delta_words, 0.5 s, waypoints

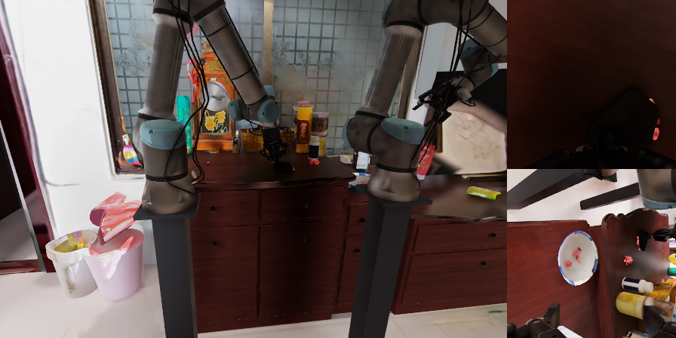R 725 121 1140, -74 67 6, -67 -74 6, 88. L 102 312 1049, 21 97 8, 90 -22 37, 9. Camera 445, 0 30 95, 100 -1 0

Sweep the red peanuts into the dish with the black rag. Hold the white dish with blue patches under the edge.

L right 41 down 1 away 6 cw 2 close 9
